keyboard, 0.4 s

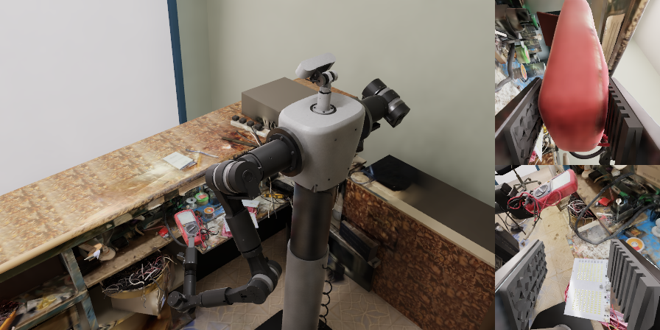R 16 1149 1624, -74 54 -39, -33 21 92, 38. L -237 1308 1327, -6 -21 98, 14 -97 -20, 34. Camera 1458, 0 56 83, 100 0 0

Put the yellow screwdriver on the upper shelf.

R> d71 f67 w13 i1 q4 l2 L> a31 r84 s33 i4 e1 x34
